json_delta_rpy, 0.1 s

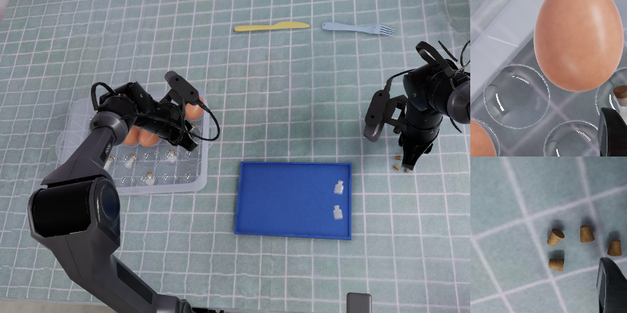R 334 -135 25, -2 -2 -100, 94 -35 -1, 13. L 379 313 32, 20 -16 -97, -69 -73 -2, 17. Camera -30 7 863, 38 21 -90, 6 -98 -21

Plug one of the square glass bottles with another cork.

{"right": {"position": {"x": 0.0, "y": 0.4, "z": -0.2}, "rotation": {"roll": -0.1, "pitch": 0.1, "yaw": 0.1}}, "left": {"position": {"x": -0.1, "y": 0.1, "z": 0.8}, "grip": 0.11}}
